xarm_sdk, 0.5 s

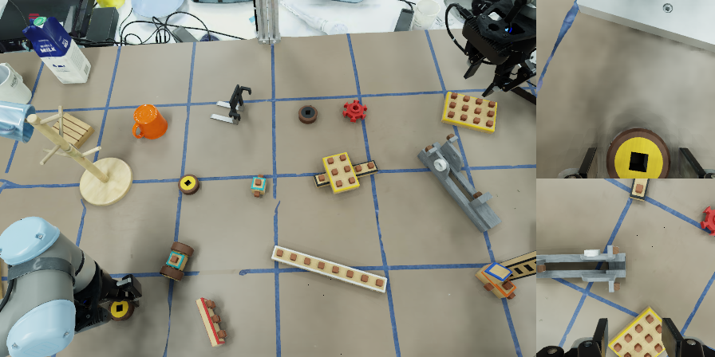R 622 -413 247, 0 0 -100, 90 44 0, 49. L 241 343 17, -24 -7 -97, -31 95 1, 70. Camera 177 -20 802, 42 4 -91, -2 -100 -5
right.set_servo_cartesian([622.0, -413.1, 247.2, -179.9, -0.2, 116.4])
right.set_gripper_position(478)
left.set_servo_cartesian([241.3, 343.0, 17.5, 179.5, -14.7, -161.9])
left.set_gripper_position(680)

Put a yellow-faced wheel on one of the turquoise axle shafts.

right.set_servo_cartesian([622.1, -413.1, 247.0, -179.9, -0.2, 116.4])
right.set_gripper_position(476)
left.set_servo_cartesian([240.8, 342.9, 13.4, 179.7, -14.7, -161.8])
left.set_gripper_position(681)
